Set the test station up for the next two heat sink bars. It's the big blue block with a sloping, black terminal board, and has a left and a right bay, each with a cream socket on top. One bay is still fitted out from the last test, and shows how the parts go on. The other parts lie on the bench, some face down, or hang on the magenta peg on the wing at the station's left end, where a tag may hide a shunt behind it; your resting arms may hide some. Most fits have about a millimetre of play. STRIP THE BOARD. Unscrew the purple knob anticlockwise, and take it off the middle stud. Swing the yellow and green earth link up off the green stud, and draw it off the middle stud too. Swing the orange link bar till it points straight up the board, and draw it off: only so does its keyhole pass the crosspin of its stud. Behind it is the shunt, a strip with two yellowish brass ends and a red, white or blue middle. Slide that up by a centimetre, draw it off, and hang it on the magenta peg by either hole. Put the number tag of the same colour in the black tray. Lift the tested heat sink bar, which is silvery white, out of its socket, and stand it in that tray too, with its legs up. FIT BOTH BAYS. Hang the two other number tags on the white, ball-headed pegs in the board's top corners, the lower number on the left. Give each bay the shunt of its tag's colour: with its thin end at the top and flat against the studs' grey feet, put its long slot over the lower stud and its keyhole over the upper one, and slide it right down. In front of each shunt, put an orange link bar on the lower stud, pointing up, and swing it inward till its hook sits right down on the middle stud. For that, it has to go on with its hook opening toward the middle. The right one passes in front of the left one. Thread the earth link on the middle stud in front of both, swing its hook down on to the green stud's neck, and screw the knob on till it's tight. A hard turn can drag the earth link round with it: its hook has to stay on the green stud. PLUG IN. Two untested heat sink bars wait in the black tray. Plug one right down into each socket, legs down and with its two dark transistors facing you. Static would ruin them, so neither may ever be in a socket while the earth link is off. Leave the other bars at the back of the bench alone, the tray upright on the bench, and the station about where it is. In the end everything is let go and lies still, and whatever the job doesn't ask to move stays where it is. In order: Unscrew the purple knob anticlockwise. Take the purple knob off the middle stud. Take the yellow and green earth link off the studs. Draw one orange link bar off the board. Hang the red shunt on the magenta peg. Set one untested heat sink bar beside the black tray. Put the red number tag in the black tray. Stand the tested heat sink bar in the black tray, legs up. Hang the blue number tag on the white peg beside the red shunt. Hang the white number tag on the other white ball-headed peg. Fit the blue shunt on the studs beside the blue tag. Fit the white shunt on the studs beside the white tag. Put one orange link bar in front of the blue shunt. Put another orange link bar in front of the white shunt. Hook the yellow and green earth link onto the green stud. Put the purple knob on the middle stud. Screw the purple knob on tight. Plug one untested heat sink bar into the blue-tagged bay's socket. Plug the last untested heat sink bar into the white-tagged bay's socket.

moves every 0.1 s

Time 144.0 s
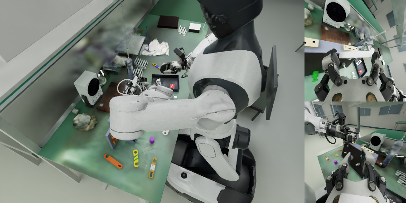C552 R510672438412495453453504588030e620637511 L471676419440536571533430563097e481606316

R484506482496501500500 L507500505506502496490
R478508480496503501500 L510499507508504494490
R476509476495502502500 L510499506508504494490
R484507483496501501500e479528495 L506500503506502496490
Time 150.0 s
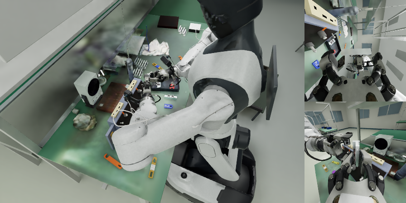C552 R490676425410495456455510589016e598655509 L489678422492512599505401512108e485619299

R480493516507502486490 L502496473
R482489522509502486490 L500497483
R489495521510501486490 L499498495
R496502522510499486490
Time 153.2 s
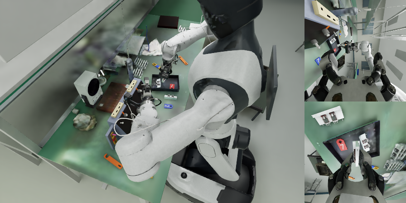C552 R521729483492599492406495535016e597642513 L489677417492512599505401512108e489618293

R507509506503497498490
R507509507504496498490
R508510506504496497490
R506508505503497498490
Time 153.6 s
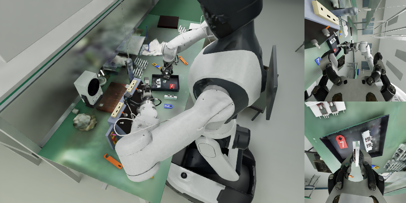C552 R523732486495600497405496530016e596642513 L489677417492512599505401512108e489618293

R505507504503497498490
R505506503502498498490
R505505503502498499490
R504505504
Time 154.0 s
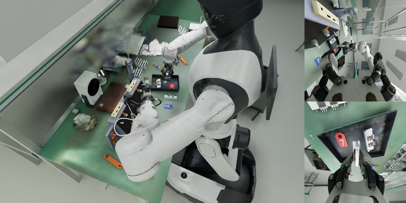C552 R525734487496600500404496528016e596643513 L489677417492512599505401512108e489618293

R505505503502498499490
R504505503502498498490
R503503502
hold
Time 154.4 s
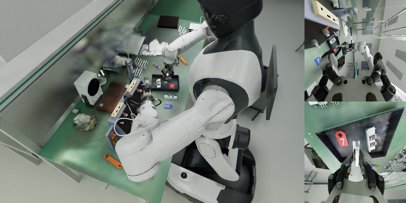C552 R526735488497600502403497526016e596643513 L489677417492512599505401512108e489618293

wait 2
R501504500
R501507500
R500508499
R500507499
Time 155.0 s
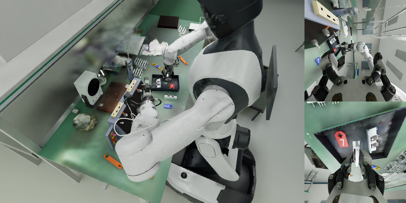C552 R526738488498600502403498525016e595644513 L489677417492512599505401512108e489618293

R500504499
R500505500499500500490
R499507500
R500508500
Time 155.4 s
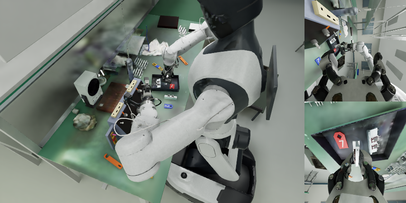C552 R526740488498600501403498525016e595645513 L489677417492512599505401512108e489618293

R500508499e496497501
R500505499e496495501
R499503501
R498505500499500501490
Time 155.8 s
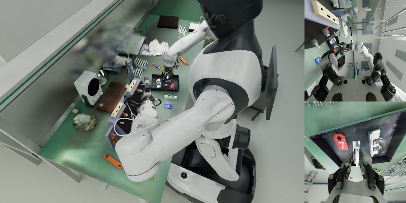C552 R526742488498600501403498525016e594644513 L489677417492512599505401512108e489618293

R499507500
R500508500
R499505499
R500504499
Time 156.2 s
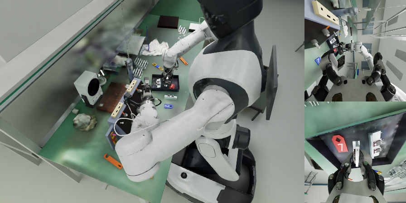C552 R526745488498600500403498525016e593645513 L489677417492512599505401512108e489618293

R500504500
R500506500
R499506499e494497500
R499505499e494496501
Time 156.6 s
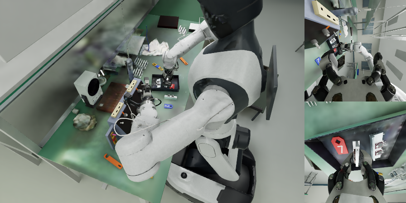C552 R527747487498600500403498525016e592645512 L489677417492512599505401512108e489618293

R498502501
R498501501
R499501500
R499502500
R500500500
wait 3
R500500500500500500514
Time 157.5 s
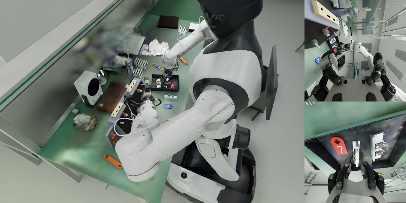C552 R526747488498600500403498525016e591645512 L489677417492512599505401512108e489618293

R500500500500500500507
R500500500500500500505
hold
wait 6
R500491500
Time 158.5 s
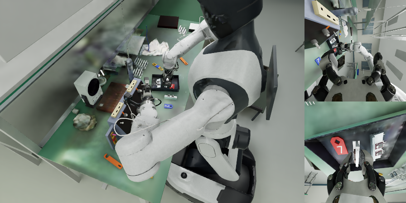C552 R527747488498600500403498525023e592644513 L489677417492512599505401512108e489618293

R500482500
R498473501
R498468501
R499471489501505506530
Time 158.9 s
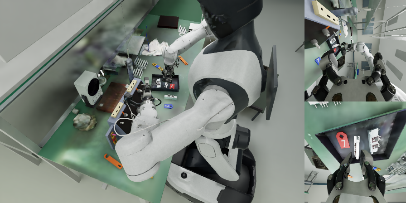C552 R527737487497600501404497527028e595641514 L489677417492512599505401512108e489618293

R501476478501511512530
R506484467499511512520
R508490465499509509500
R508493465499508507500
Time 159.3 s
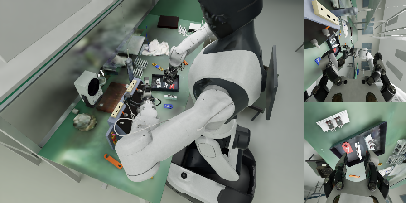C552 R527730475481598502411481543053e601640514 L489677417492512599505401512108e489618293

R507497464498510508500
R507500463497512510500
R507501474497507506500
R508504474496508504500
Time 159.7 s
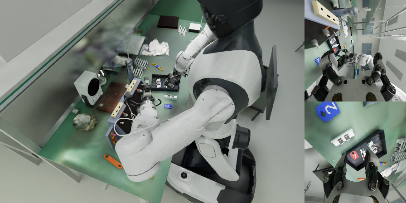C552 R529730464469595503422473557053e601643513 L489677417492512599505401512108e489618293

R504505470496514508500
R507508463494514507500
R508509464493514506500
R506510468493515505500
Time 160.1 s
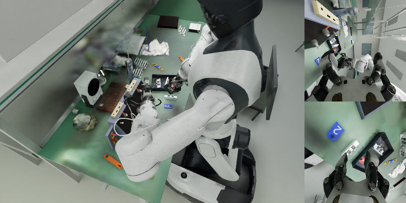C552 R530732451458591504441469575053e597651511 L489677417492512599505401512108e489618293

R506511469492515504500
R504511473491516503500e496528488
R504512475491516502500e500529486
R503511479491516501500
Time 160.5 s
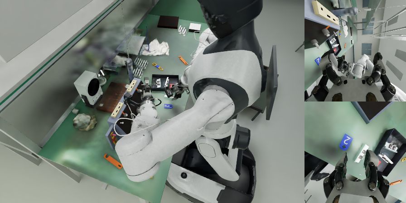C552 R530736441454589504463477590053e594661506 L489677417492512599505401512108e489618293

R503510481491516500500
R501506489495510500500
R501506490495509499500e510519488
R500507491494512498500e514522485
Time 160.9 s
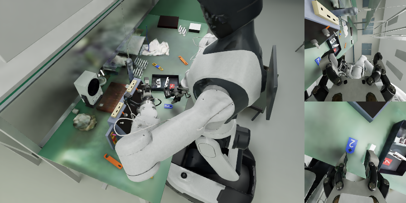C552 R530738436455589504479485597053e595668502 L489677417492512599505401512108e489618293

R503507492494511498500
R501506493495510498500
R500506494495511497500
R499505494494511497500e518521482
